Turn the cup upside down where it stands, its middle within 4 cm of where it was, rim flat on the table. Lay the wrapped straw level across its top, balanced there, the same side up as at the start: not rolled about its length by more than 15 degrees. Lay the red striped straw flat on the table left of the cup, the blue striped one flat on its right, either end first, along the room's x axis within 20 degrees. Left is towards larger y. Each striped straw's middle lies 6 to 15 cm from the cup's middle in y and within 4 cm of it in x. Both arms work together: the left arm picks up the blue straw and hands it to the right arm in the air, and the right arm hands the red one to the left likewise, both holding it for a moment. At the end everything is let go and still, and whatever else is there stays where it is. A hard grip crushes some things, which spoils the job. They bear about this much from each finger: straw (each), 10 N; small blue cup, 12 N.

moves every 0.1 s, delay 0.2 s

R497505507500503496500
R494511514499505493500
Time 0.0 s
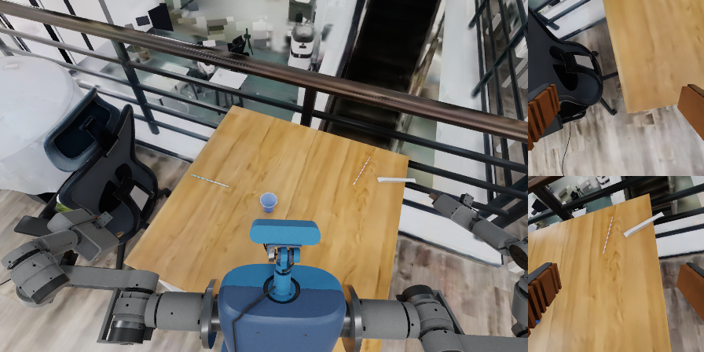C555 R633688358504562578586538465068 L388688337499582558575538447068

R489519524498508489500
R486525532498510485500
R480529539499508481500
R475531544500507480500
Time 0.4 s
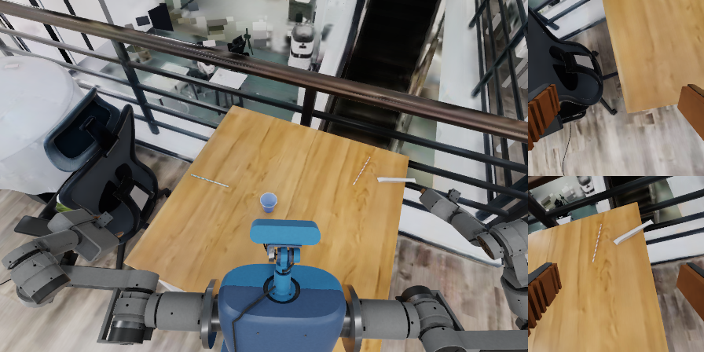C555 R630693366520562576586527456068 L388688337499582558575539447068

R468533542501502480500
R462535538502496481500
R458537531502492483500
R455538526502490485500
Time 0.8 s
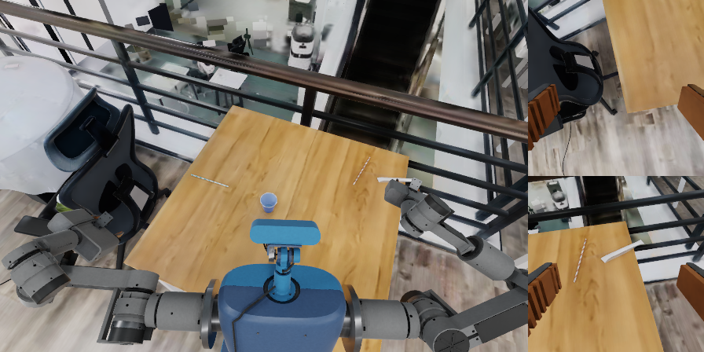C555 R619705384541551575587503450068 L388688337499582558575539447068

R453538522502488487500
R451538518502486489500
R450537514502485492500
R449538510501484494500
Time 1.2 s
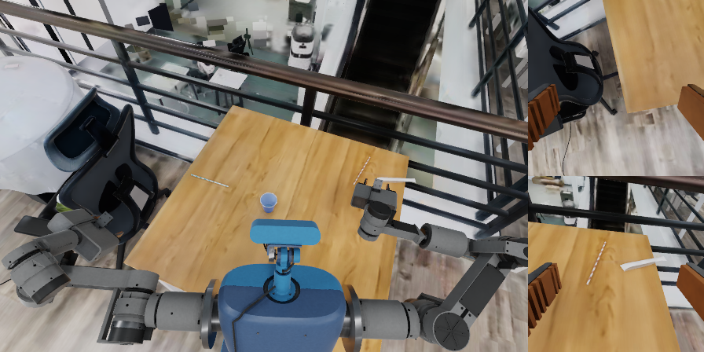C555 R600719395538539584592486464068 L388688337499582558575539447068

R448537505501483496500
R447535501501483497500
R447533498501483499500
R446533495501483501500
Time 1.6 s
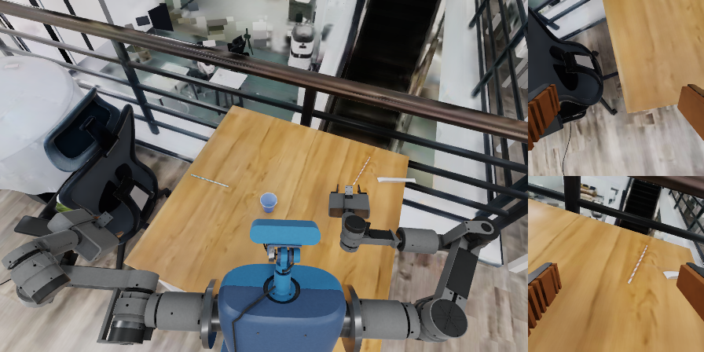C555 R577733400519533592597479487068 L388688337499582558575539447068

R446532491501483502500
R446531489500482503500
R447529487500483505500
R447527485500484506500
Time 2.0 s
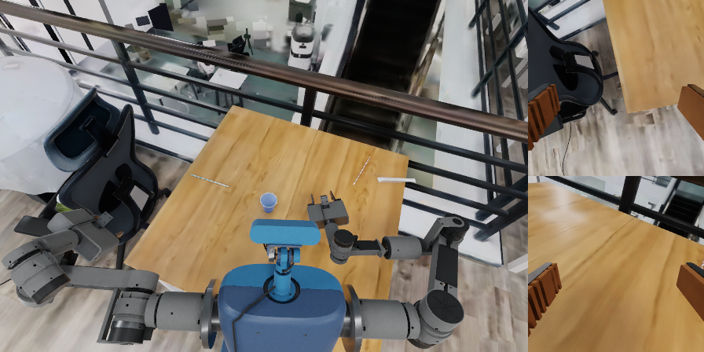C555 R553746398493531595597481513068 L388688337499582558575539447068

R446525483500483507500
R447524481500483508500
R455521483499487508500
R462517485499489507500
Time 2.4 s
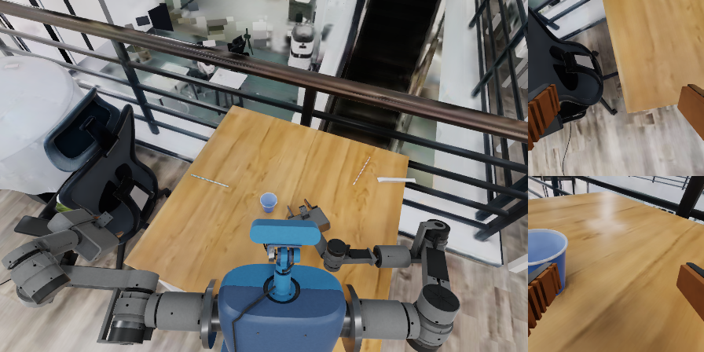C555 R528755391466527590592491538068 L388688337499582558575539447068

R474512489500492505500
R484510493500495503500
R494507497
R501504500
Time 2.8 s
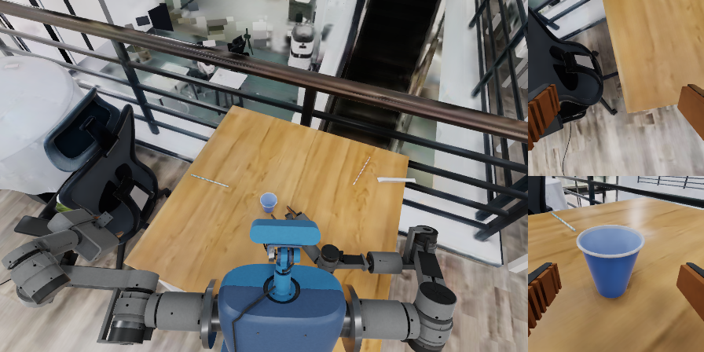C555 R513760386450522584586499552068 L388688337499582558575539447068

R503503502
R503503502
R503504501
R503504501
R502502501
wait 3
R498508503502500501500
R497515506504500503500
R494525509507500505500
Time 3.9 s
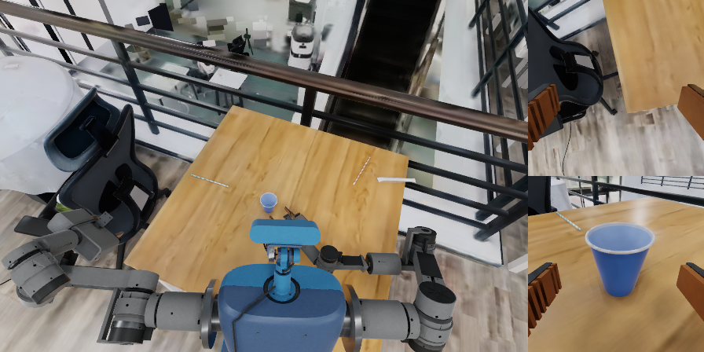C555 R512762386449521583585500552068 L388688337499582558575539447068

R492532513509500506500
R489527515507500504500
R486520518506500502500
R486509518504499502500
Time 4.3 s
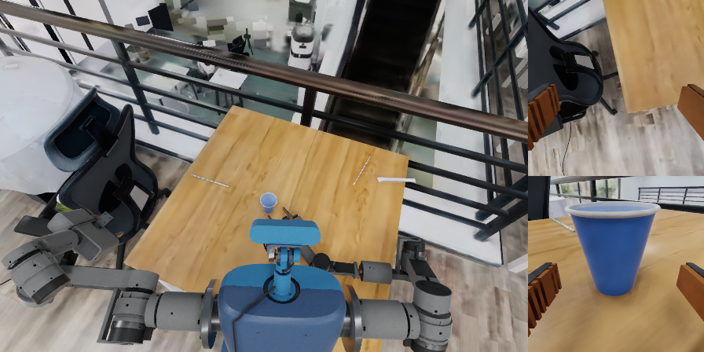C555 R510772391448509585585501552068 L388688337499582558575539447068

R488504516
R489501515
R489500515
R490500513
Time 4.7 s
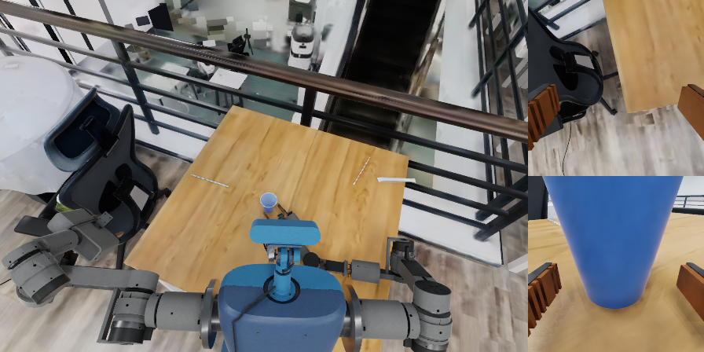C555 R505777399448505585585500553068 L388688337499582558575539447068

R491500511
R495500506500500500495
R498500502500500500495
R500500500500500500495
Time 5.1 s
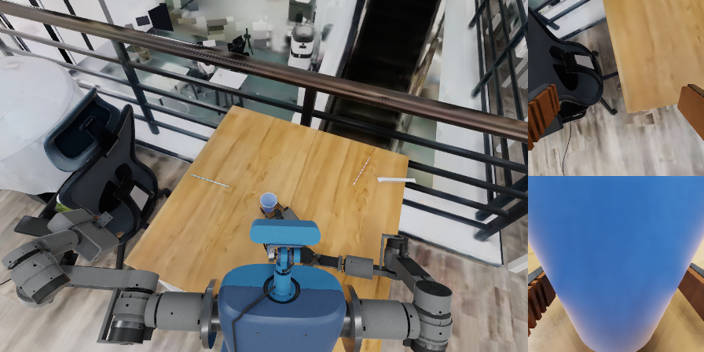C555 R502777404447505585585500553067 L388688337499582558575539447068

R500500500500500500495
R500500500500500500495
R500500500500500500495
R500500500500500500495
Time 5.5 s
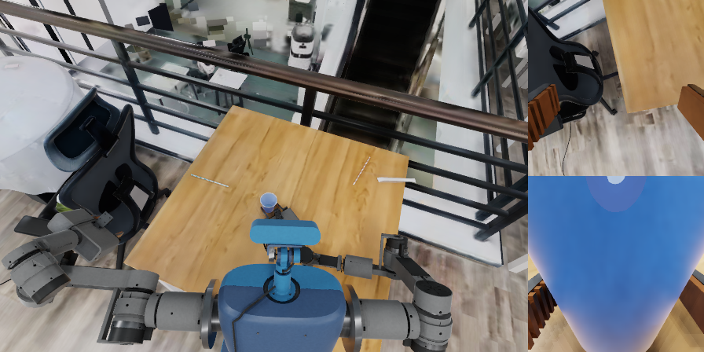C555 R502777404447505585585500553060 L388688337499582558575539447068

R500500500500500500495
R500500500500500500495
hold
hold
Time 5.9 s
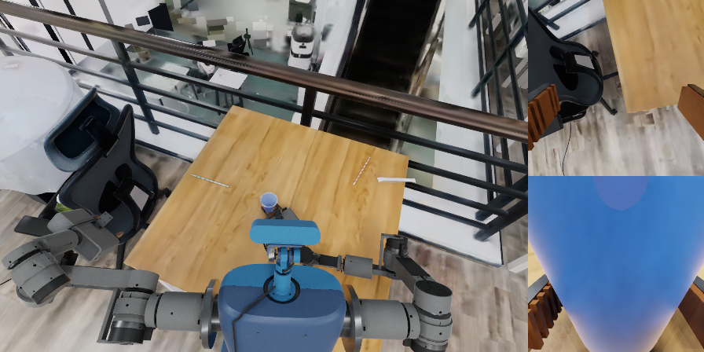C555 R502777404447505585585500553054 L388688337499582558575539447068

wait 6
R500492500501500498500
R500483499503500496500
R500476500509499486500
R501473500515498477500
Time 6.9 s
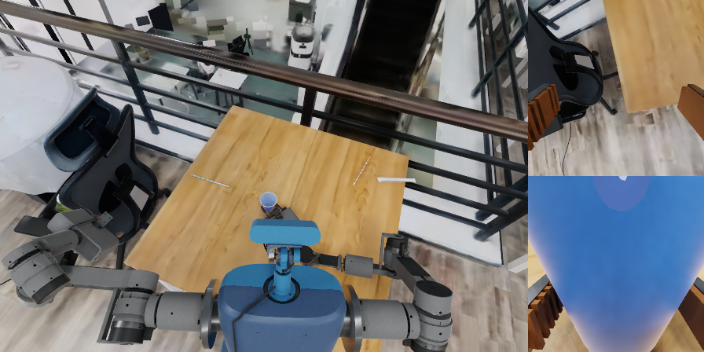C555 R501776404447505585585499553053 L388688337499582558575539447068

R501473501521498470500
R501475501525498463500
R500482500525497462500
R500488500525497462500
